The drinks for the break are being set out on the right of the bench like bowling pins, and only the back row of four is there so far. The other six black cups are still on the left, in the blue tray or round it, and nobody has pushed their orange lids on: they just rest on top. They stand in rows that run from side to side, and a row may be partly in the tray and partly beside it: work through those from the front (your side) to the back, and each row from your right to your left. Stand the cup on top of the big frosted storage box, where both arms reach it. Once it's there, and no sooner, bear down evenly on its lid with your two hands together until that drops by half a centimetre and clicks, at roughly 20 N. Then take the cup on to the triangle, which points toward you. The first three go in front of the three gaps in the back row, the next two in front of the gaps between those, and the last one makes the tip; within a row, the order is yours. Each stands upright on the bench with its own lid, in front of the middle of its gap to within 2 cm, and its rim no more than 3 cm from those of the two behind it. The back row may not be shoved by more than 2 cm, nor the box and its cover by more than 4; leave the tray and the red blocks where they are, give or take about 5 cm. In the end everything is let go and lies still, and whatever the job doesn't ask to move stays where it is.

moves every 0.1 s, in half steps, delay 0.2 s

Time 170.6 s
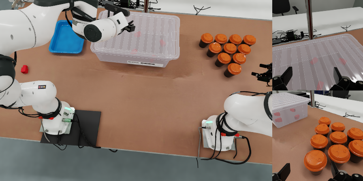C568 R694713371447557563576500564089e653590292 L490671425534558574591500459089e392590308

R502508501
R501506502
R501506502
R501506502
R501506502
R501504502
R503502503
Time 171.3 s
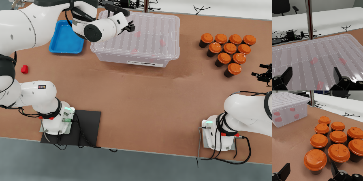C568 R694713371447557563577500564089e653590292 L490671425534558574591500459089e392590308

R503500505
R503498505
hold
hold
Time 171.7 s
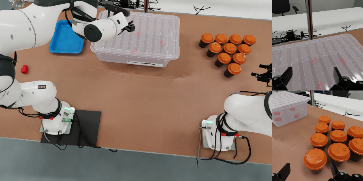C568 R695714371447557563577501564089e654590293 L490671425534558574591500459089e392590308

hold
hold
hold
hold
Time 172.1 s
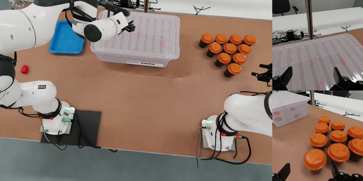C568 R695714371447557562576500565089e654590293 L490671425534558574591500459089e392590308

done
